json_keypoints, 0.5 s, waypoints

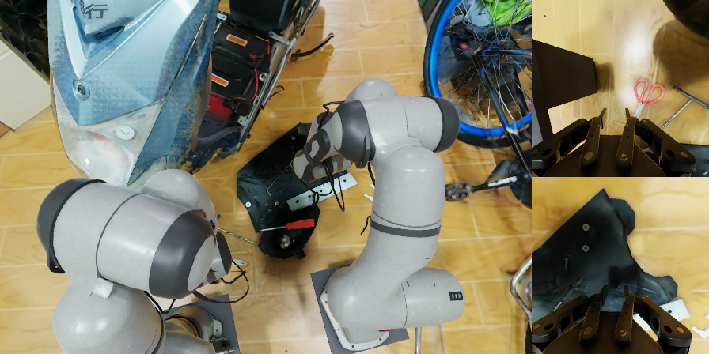R 471 -280 42, -1 0 -100, -20 -98 0, 38. L 152 141 131, -33 2 -95, 94 -8 -33, 40. Camera 87 -4 1212, 30 -7 -95, -23 -97 0
{"right": {"points": [471.7, -279.9, 161.9, 476.5, -251.9, 41.8, 465.0, -308.7, 42.0]}, "left": {"points": [191.5, 137.7, 244.8, 180.6, 138.1, 121.6, 124.1, 142.9, 141.2]}}

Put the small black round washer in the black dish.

{"right": {"points": [471.8, -280.4, 138.2, 477.6, -252.4, 18.1, 466.1, -309.5, 18.4]}, "left": {"points": [191.5, 137.7, 244.8, 180.7, 138.1, 121.5, 124.0, 143.0, 141.3]}}
